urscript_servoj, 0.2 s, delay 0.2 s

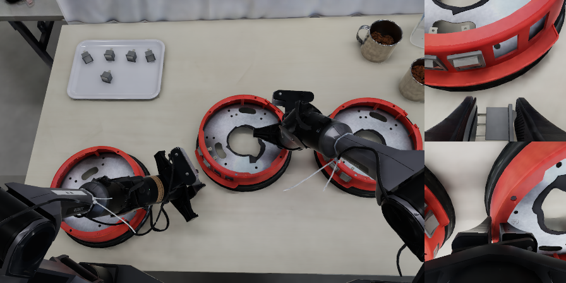R joints 35 110 -64 -16 36 51, 338 -104 63, 27 -2 -96, 5 100 0, 8. L joints -28 95 -19 44 -24 -13, 235 105 50, 39 -52 -76, -85 -51 -9, 32. Camera 0 1 853, 38 8 -92, 6 -100 -7
servoj([0.6072, 1.9160, -1.1150, -0.2876, 0.6354, 0.8862]) # right
rq_move(234) # right
servoj([-0.4802, 1.6547, -0.3372, 0.7750, -0.4227, -0.2335]) # left
rq_move(174) # left

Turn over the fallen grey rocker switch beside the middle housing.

servoj([0.6154, 1.9338, -1.1094, -0.2780, 0.6471, 0.8763]) # right
rq_move(255) # right
servoj([-0.6815, 1.5577, -0.4349, 0.7526, 0.0314, -0.1473]) # left
rq_move(192) # left
